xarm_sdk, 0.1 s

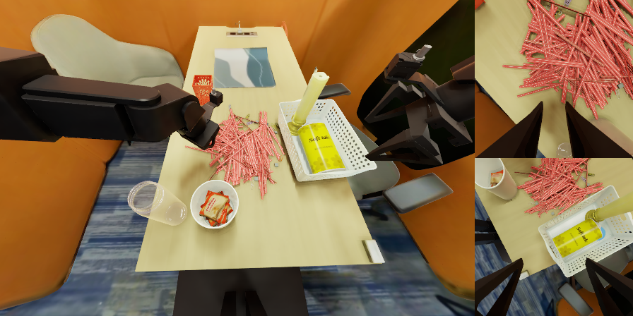R 400 -245 220, 15 34 -93, 91 -42 -1, 99. L 489 103 87, 22 -15 -96, -57 -82 -1, 35. Base. Camera 221 24 444, 51 -2 -86, -2 -100 1
right.set_servo_cartesian([400.0, -244.9, 220.3, -179.6, -22.0, 65.3])
right.set_gripper_position(841)
left.set_servo_cartesian([489.5, 103.2, 86.5, -179.5, -15.4, -35.0])
left.set_gripper_position(298)
base.move(0.0, 0.0, 0.0)

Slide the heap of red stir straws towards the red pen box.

right.set_servo_cartesian([399.9, -244.9, 220.1, -179.6, -21.9, 65.2])
right.set_gripper_position(850)
left.set_servo_cartesian([481.7, 102.0, 83.0, -179.7, -13.0, -35.4])
left.set_gripper_position(304)
